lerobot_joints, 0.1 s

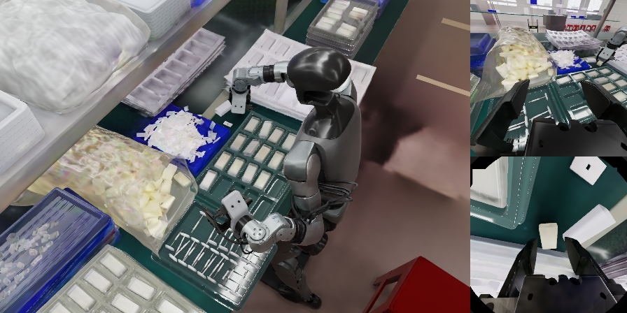R joints -84 -32 75 54 -18 -4 68, 378 -177 29, 14 -18 -97, 90 44 5, 43. L joints 12 18 79 -41 -24 51 -82, 153 286 177, 91 -33 -25, -33 -94 5, 82. Camera -164 703 1070, 32 -51 -80, -84 -54 0
{"right_j1.pos": -84.0, "right_j2.pos": -32.5, "right_j3.pos": 75.2, "right_j4.pos": 54.3, "right_j5.pos": -17.6, "right_j6.pos": -4.3, "right_j7.pos": 68.0, "right_grip.pos": 52, "left_j1.pos": 11.7, "left_j2.pos": 17.8, "left_j3.pos": 79.4, "left_j4.pos": -41.0, "left_j5.pos": -23.7, "left_j6.pos": 50.9, "left_j7.pos": -82.5, "left_grip.pos": 100}

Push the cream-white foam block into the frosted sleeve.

{"right_j1.pos": -82.3, "right_j2.pos": -31.4, "right_j3.pos": 76.1, "right_j4.pos": 56.4, "right_j5.pos": -18.5, "right_j6.pos": -4.9, "right_j7.pos": 65.8, "right_grip.pos": 54, "left_j1.pos": 11.7, "left_j2.pos": 17.8, "left_j3.pos": 79.4, "left_j4.pos": -41.0, "left_j5.pos": -23.7, "left_j6.pos": 50.9, "left_j7.pos": -82.5, "left_grip.pos": 100}
